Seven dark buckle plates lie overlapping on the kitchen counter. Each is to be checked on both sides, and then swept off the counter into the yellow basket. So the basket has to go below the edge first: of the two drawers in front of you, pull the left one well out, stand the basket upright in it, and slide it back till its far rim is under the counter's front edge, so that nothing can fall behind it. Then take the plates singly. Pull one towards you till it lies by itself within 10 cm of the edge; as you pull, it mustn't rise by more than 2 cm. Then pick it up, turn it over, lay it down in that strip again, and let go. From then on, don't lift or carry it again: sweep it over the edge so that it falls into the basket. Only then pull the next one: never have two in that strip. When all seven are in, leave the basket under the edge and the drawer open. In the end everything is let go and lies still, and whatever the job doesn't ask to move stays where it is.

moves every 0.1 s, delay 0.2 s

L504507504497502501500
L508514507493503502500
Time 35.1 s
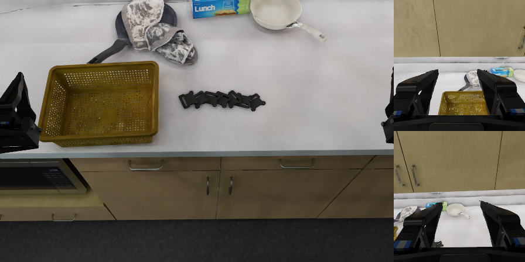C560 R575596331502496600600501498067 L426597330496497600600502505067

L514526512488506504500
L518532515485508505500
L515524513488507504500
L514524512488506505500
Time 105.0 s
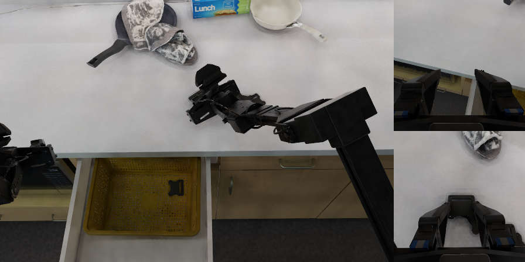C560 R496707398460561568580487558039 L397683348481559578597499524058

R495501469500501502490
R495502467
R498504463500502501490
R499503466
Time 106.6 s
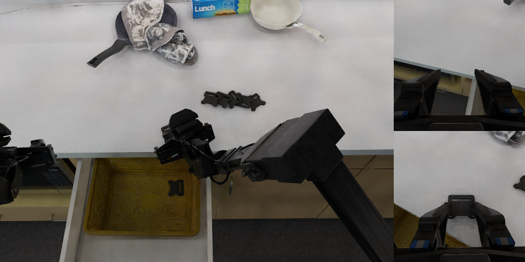C560 R477704369461552576589499546039 L397683348481559578597499524059

R503518497
R505520498499500498522
R505521498499500498522
R506521495499499498516
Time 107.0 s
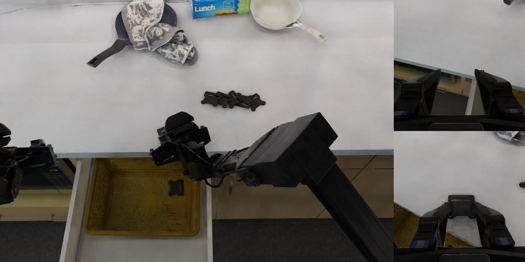C560 R475705369461552576589500545042 L397683348481559578597499524059

R506520493
R507520492
R508521492498500497500
R508519492497500497500
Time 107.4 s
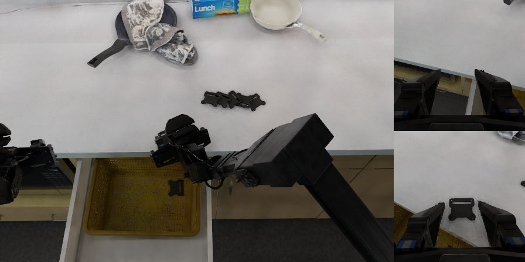C560 R475707369461551577589500545060 L397683348481559578597499524059

R507519492497499497500
R506518492498499497500
R506518492498499497500
R507518492497499497500
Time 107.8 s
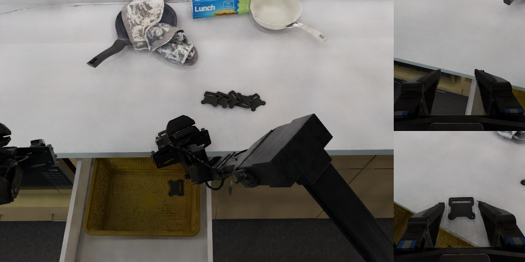C560 R475707369461550577589500545060 L397683348481559578597499524059

R505514494498500498500
R503508496
R502508496
R503508497
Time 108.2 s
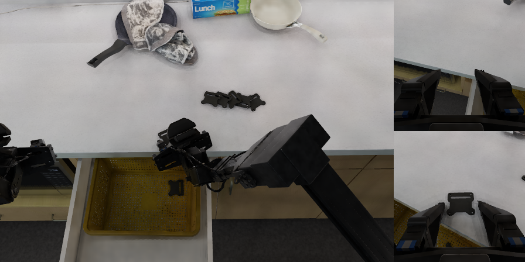C560 R476710368461551577589499545060 L397683348481559578597499524059

R503507497
R503507497
R503507497
R503507497
R503507497
R503507497
R503507497
R503507497
R500501500
R497496503
R497499502
